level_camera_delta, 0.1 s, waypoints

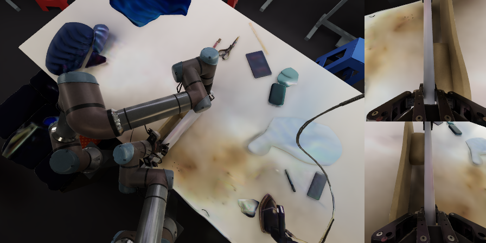R -92 858 54, 43 88 18, 72 -22 -66, 24. L 116 829 295, 2 96 -28, -72 21 66, 24. Camera 974, 0 98 21, 100 0 0

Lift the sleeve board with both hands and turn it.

R501508501500499500476 L501509498500502500476
